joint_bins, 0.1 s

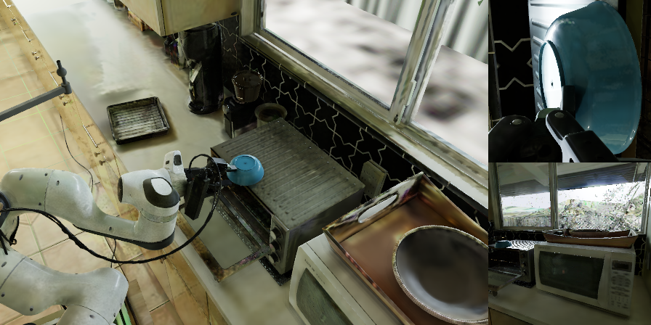R joints -44 -64 61 -157 -47 206 5, 489 243 268, 94 4 -32, -33 0 -95, 55. Camera 111 -570 1173, 34 64 -69, 89 -46 0

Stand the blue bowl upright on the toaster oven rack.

130 131 126 129 127 125 127 158
